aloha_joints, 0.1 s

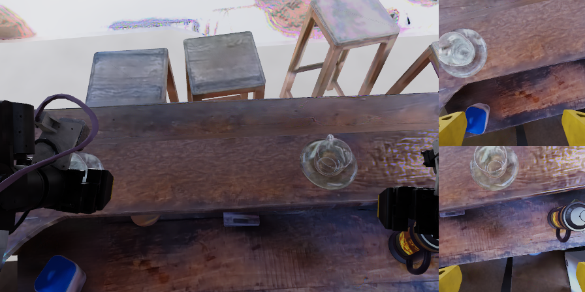R joints -13 74 87 -78 -6 -13, 271 -284 421, 44 1 -90, 3 -100 1, 86. L joints 9 71 85 -78 7 11, 262 263 420, 45 -4 -89, -5 -100 2, 77. Camera 54 11 956, 48 5 -87, 10 -100 0
[0.162, 1.244, 1.483, -1.357, 0.114, 0.188, 0.81, -0.222, 1.294, 1.527, -1.358, -0.101, -0.230, 0.91]

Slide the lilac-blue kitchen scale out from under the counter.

[0.065, 1.125, 1.256, -1.134, 0.093, 0.247, 0.62, -0.183, 1.193, 1.334, -1.151, -0.149, -0.348, 0.82]
